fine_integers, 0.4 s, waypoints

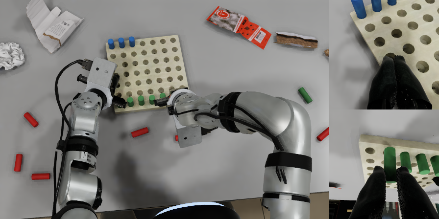R 350 -33 59, 46 8 -89, -15 99 1, 12. L 437 103 23, 71 -36 -60, -46 -89 -1, 0. Camera 7 31 963, 34 -4 -94, -11 -99 0
35002,-3324,5923,-2012,26536,655,1187,43673,10329,2314,25656,-6317,12887,0

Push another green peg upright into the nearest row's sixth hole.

36079,-3523,5900,-1812,26183,578,0,43259,10567,1610,25836,-6272,12380,0
